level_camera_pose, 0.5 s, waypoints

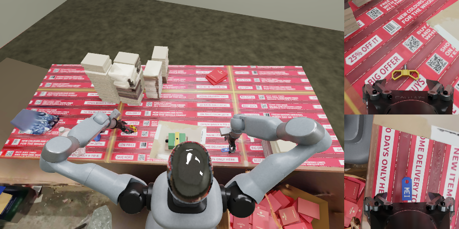R 338 1145 521, 0 100 0, -11 0 99, 91. L -314 1152 675, 37 87 33, 66 0 -75, 87. Camera 1192, -1 83 56, 100 2 0
R584786380500600500489500599091 L421788419537587533566500425087

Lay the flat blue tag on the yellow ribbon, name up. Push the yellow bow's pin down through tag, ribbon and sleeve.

R584790380500600500489500599046 L424794422537587533566500425086
